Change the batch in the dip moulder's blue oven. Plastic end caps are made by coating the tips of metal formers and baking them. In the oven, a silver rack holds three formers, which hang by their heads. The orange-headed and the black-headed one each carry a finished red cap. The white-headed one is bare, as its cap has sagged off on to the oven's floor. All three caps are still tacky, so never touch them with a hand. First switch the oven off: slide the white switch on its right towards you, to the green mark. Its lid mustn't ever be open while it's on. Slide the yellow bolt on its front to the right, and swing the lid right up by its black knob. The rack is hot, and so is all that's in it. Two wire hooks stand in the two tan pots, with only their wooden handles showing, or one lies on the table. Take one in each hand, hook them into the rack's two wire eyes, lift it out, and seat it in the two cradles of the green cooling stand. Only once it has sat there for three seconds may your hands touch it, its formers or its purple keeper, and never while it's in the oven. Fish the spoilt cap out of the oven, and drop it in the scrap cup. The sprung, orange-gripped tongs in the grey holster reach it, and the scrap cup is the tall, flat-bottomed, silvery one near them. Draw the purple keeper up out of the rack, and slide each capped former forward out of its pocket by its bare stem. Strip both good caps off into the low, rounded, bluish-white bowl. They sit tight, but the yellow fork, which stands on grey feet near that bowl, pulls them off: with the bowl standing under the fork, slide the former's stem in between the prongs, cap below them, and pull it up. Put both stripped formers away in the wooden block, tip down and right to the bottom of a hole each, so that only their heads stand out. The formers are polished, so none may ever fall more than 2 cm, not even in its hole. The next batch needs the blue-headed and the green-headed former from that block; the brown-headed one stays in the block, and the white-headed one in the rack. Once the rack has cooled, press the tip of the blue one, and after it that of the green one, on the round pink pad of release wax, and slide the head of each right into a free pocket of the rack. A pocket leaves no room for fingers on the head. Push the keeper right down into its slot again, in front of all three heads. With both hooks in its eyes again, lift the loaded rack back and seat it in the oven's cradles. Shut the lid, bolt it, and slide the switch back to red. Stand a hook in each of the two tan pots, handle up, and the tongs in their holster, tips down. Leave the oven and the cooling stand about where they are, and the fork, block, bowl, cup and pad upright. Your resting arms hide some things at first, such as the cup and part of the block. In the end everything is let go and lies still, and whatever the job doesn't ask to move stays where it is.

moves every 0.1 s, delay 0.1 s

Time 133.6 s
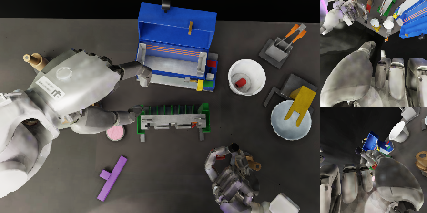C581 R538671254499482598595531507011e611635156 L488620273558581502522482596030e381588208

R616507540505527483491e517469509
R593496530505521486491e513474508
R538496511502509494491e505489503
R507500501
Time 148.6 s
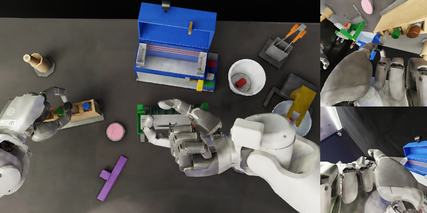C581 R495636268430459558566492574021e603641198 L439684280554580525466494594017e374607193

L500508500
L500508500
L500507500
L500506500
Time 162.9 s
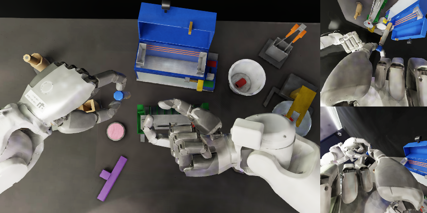C581 R495636268430459558566492574021e603641198 L478637277565575513518468593016e376605199

hold
hold
hold
L512490499496500502490e504497511
L533473494491501506490e513488529
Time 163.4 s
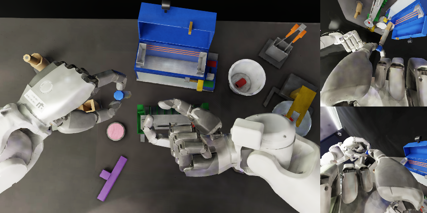C581 R495636268430459558566492574021e603641198 L480635277564576511518471594016e377604202

L535472489492503508490e515484531
L517487493497502505490e508491515
L503498499
hold
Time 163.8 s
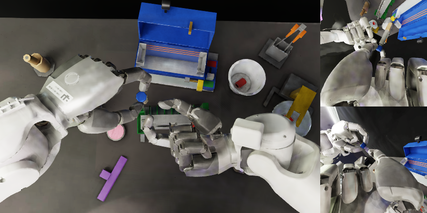C581 R495636268430459558566492574021e603641197 L489628274558581504522479595016e380600209

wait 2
R497500502499505500500
R494500504499510501500
R494500504499510501500
R495500503499507501500
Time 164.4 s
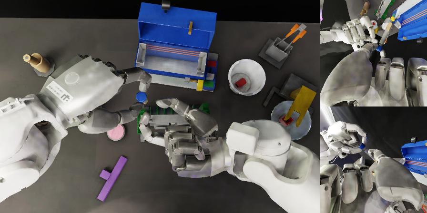C581 R493636269437460566574493566021e602643197 L489628274558581504522480595016e380600209

R496499503500504501500
R496499504500503500500
R496499504
R497499504500502501500
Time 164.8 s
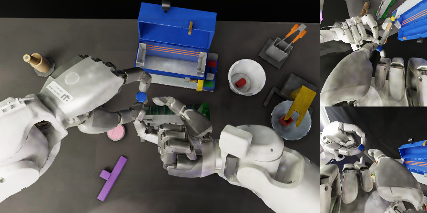C581 R491636271440460569577493563021e600645197 L489628274558581504522480595016e380600209

R497500504
R497500503500502500500
R498500503
R498499502
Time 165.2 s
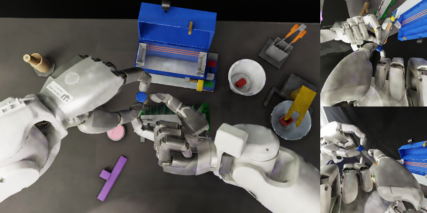C581 R490636272442459571579494561021e599646198 L489628274558581504522480595016e380600209

R498499503
R498500503
R498500503
R498500503
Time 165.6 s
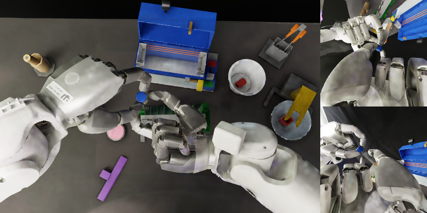C581 R489635273443459571579494561021e598647199 L489628274558581504522480595016e380600209

R498500503
R499500503
R499500503
R498499503
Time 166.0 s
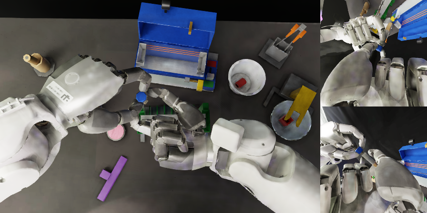C581 R489635275443459571579494561021e597647199 L489628274558581504522480595016e380600209

R498499502500500500477
R500500501499501500477
R501500500500501500491
R501500500500500500491
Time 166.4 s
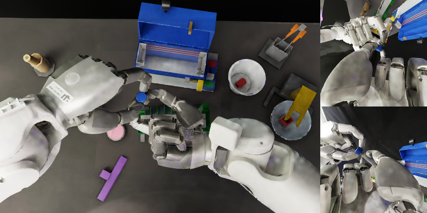C581 R488635275443459571580494560011e596647200 L489628274558581504522480595016e380600209

R500500501500500500491
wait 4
L500500500500500500516
L500500500500500500516
L500500500500500500511
hold
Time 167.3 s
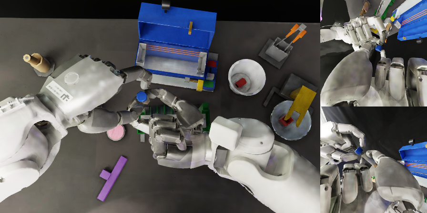C581 R488635275443460571580494560011e596647200 L488628274558581504522480595027e380600209

hold
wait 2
L500494499
L500488498
L500486498
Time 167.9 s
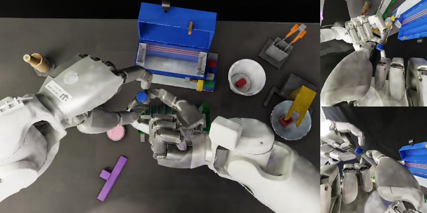C581 R488635275443460571580494560011e596647200 L489626274558581504522480595027e380600209

L500487499
L500487499
L500490499
L500496499
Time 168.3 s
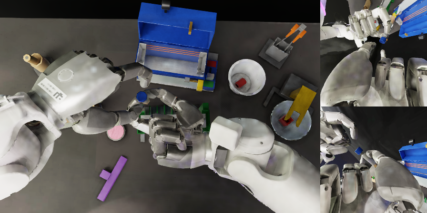C581 R488635275443460571580494560011e596647200 L489620273558581504522479595027e380598209

hold
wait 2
R501523491495501502491e503503490
R504570466483503506491e508508469
R509598443475505508491e512509455
